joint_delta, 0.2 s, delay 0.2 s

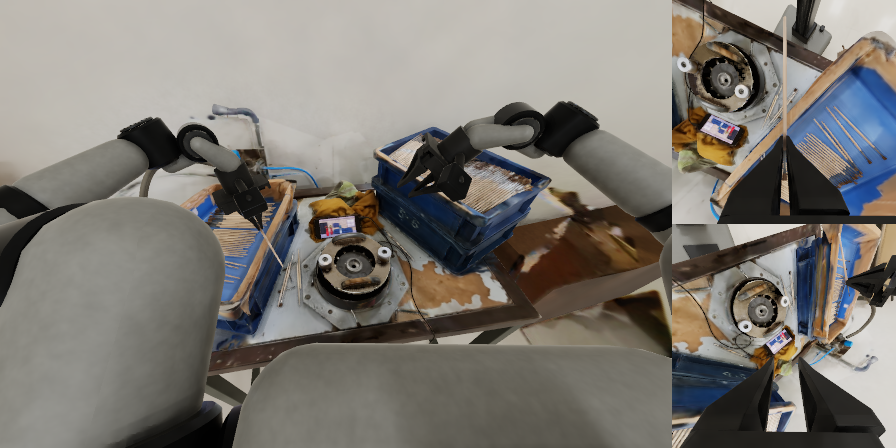R joints -26 59 -12 -126 -3 -40 -78, 450 -81 320, 7 59 -80, 22 78 59, 29. L joints -20 75 -9 -122 5 -32 -98, 417 230 246, -17 -20 -96, -56 83 -8, 4. Torso joints 680. Base. Camera 66 60 607, 70 1 -71, 1 -100 0

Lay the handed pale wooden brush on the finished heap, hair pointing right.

R479425430500436472498501 L358378341581437438498496 B500500500
